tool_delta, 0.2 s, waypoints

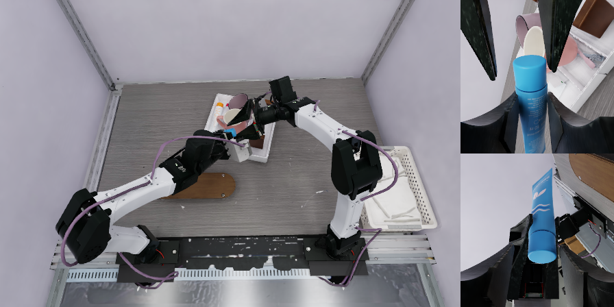R -6 742 512, -92 39 -2, 36 85 -39, 46. L -41 758 501, 54 35 76, 28 78 -56, 29. Camera 960, -2 87 50, 100 3 0

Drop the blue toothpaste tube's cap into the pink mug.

R500500500500500500499 L499494499503499500471
